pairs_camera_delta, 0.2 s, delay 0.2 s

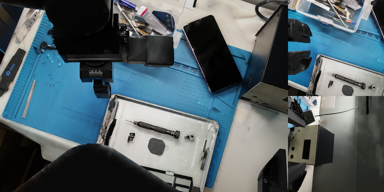R 265 84 622, 16 -88 44, 99 16 -5, 82. L -79 -38 799, 0 20 98, -1 98 -20, 19. Camera 838, 0 -18 -98

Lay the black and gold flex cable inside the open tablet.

L: position x=-19 y=-15 z=+3 rotation rx=+0.7 ry=+0.4 rz=+1.6 grip=+1
